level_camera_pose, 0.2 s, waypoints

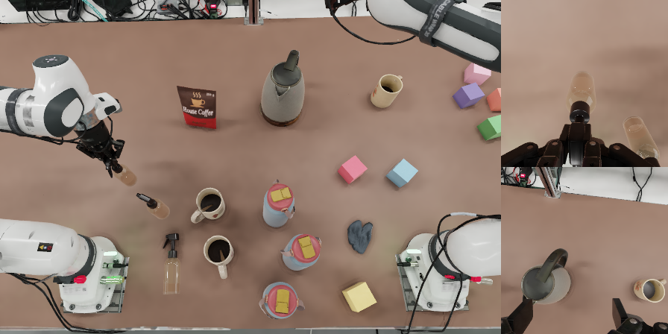R 232 581 635, -8 94 33, 98 2 17, 86. L -441 870 355, -1 96 -28, 100 1 -1, 15. Camera 1036, -2 93 36, 100 2 0
R558645409492594533598502517086 L390717339499596472600501499015

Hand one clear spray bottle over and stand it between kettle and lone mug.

R545648401491589545598500519086 L392702341499596473600501499000
